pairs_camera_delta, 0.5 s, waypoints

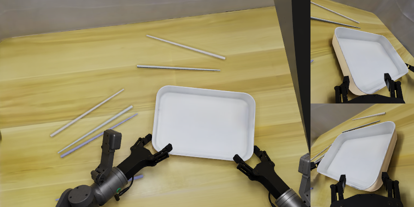R 248 138 1046, -57 -68 47, 76 -22 61, 72. L 9 107 1051, 70 -54 47, 67 27 -69, 72. Camera 1100, 0 -25 -97

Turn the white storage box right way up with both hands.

R: position x=-10 y=+4 z=+7 rotation rx=-4.0 ry=-0.9 rz=-0.6 | L: position x=+6 y=+2 z=+8 rotation rx=-4.4 ry=+0.5 rz=-0.1
